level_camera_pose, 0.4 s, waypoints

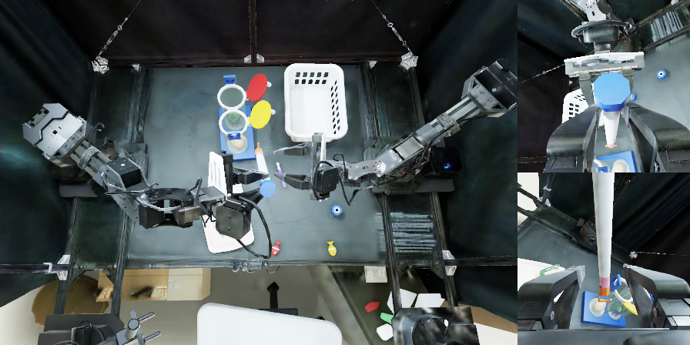R 44 682 228, -95 27 16, -2 -56 83, 45. L 9 577 155, 84 44 30, -2 59 -80, 18. Camera 1021, 0 96 29, 100 0 0
R511670307405527516498444583045 L502644289584544530498559420018

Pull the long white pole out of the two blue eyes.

R502672309405526519500443582046 L501641291585542531500559419000
